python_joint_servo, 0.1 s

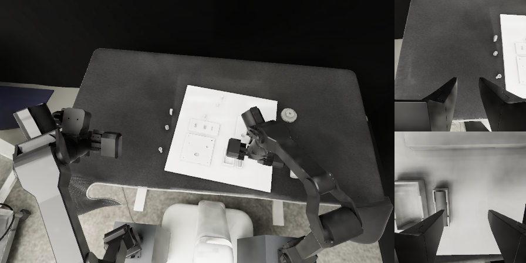R joints 23 103 73 -57 2 31, 311 -125 49, 6 -1 -100, -14 -99 0, 48. L joints 31 67 78 -67 21 27, 266 337 262, 63 -4 -77, -5 -100 1, 25. Camera 19 55 854, 43 2 -90, 8 -100 2
right.servo_j([0.398, 1.801, 1.280, -0.997, 0.031, 0.538])
right.gripper.move(0.048)
left.servo_j([0.538, 1.168, 1.360, -1.168, 0.369, 0.474])
left.gripper.move(0.025)

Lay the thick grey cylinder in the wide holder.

right.servo_j([0.220, 1.699, 1.187, -0.995, 0.029, 0.352])
